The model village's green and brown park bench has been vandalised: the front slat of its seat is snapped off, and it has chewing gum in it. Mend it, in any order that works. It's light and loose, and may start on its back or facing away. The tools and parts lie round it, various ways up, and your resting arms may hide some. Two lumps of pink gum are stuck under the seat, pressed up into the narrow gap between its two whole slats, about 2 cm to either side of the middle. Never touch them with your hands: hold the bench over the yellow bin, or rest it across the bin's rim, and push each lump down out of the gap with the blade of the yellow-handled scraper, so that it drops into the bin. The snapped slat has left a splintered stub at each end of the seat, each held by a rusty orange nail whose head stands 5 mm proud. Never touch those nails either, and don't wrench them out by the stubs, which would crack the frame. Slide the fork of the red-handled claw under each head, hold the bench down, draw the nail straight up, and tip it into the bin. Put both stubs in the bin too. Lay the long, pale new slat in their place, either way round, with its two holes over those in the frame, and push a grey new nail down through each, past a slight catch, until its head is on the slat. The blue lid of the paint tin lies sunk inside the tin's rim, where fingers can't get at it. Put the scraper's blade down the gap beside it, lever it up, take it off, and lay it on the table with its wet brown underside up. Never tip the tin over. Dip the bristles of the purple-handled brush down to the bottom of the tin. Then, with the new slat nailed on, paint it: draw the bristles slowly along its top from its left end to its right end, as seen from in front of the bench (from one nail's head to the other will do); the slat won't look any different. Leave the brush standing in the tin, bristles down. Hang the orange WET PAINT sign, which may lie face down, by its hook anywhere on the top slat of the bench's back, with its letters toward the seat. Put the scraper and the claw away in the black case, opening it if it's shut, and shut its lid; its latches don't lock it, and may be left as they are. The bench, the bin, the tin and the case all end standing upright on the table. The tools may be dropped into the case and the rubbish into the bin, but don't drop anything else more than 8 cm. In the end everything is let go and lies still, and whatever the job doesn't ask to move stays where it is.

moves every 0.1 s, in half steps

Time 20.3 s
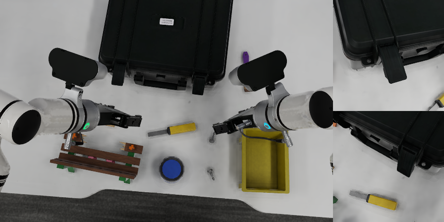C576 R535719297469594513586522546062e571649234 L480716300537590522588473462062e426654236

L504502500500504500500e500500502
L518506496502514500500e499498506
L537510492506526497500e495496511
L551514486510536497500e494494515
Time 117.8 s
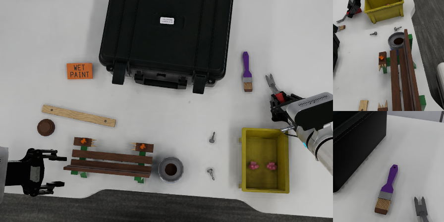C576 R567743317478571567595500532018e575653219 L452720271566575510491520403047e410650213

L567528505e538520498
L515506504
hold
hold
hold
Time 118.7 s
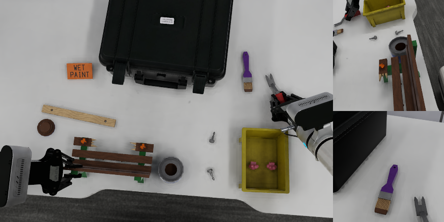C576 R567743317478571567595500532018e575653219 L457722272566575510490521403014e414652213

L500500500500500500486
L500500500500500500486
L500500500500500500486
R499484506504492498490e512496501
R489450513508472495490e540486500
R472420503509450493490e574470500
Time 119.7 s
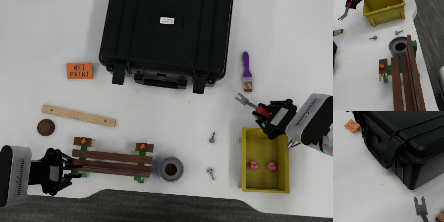C576 R552726304448572545562496578018e595643218 L457722272566575510491521403014e414652213

R497496456494484497490e524482495
R507500489
R504500500
hold
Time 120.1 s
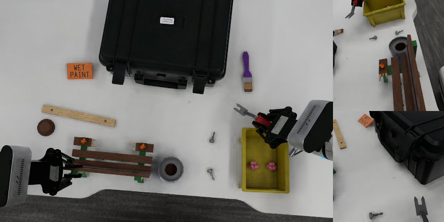C576 R551725299446574540557498582018e597641219 L457722272566575510491521403014e414652213

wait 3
R436504487498482500490e482510520
R303510451494442501490e437526563
R208508408494410501490e392534595
R303498433498440500490e423522563
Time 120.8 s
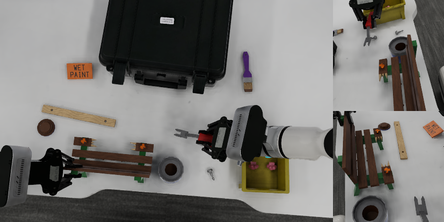C576 R516727288436576514521500598018e587645229 L457722272566575510491521403014e414652213

R388496450500462498490e448510536
R455504475500480496490e474504519
R468496485500490500490
hold
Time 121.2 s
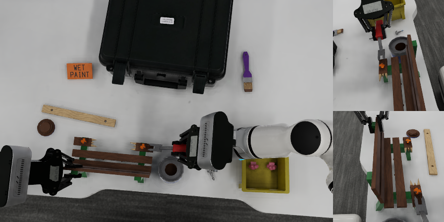C576 R506727283436577506509500600018e581646233 L457722272566575510491521403014e414652213

hold
hold
hold
R500508500
R502514500
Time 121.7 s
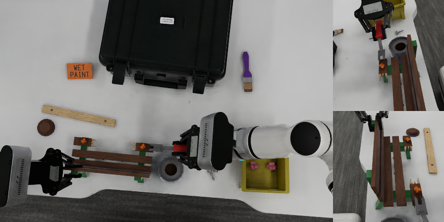C576 R507727283436577506509500600018e581646233 L457722272566575510491521403014e414652213

R494510499
R484504502500500500490
R480500502
R482500500
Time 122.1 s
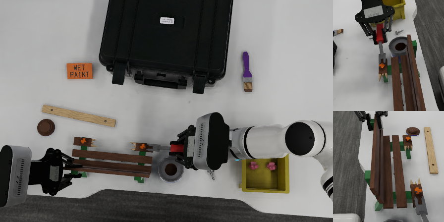C576 R505729283437577506509500600018e579646234 L457722272566575510491521403014e414652213

R482500500
R482500500e497494512
R482500500e500492514
R486500504
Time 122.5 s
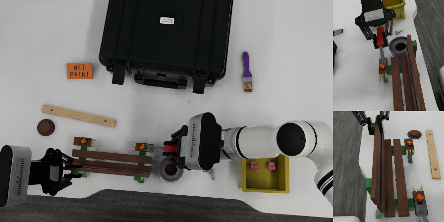C576 R502729283437577506509500600018e579646235 L457722272566575510491521403014e414652213

R492500501
R496500500
R496492498
R496486498
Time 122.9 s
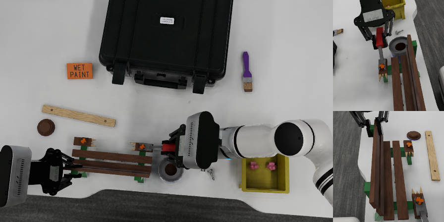C576 R501728284437577506510500600018e579645236 L457722272566575510491521403014e414652213

R500482498
R500480500
R498478500
R496476500
